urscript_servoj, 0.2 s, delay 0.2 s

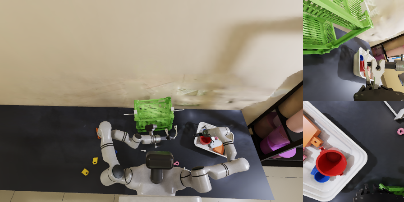R joints 20 62 -99 -84 -90 -75 -12, 366 -327 163, 27 30 -91, -37 91 19, 17. L joints -76 -73 157 118 156 27 42, 301 -115 255, 28 -77 -57, -19 -63 75, 8. Camera -126 14 1422, 54 2 -84, 3 -100 -1
servoj([0.3484, 1.0827, -1.7269, -1.4681, -1.5763, -1.3107, -0.2096]) # right
rq_move(188) # right
servoj([-1.3268, -1.2751, 2.7452, 2.0603, 2.7213, 0.4719, 0.7380]) # left
rq_move(222) # left

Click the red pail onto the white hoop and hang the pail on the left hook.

servoj([0.0609, 1.0027, -1.8125, -1.6746, -1.7644, -1.0239, -0.4618]) # right
rq_move(186) # right
rq_move(255) # left
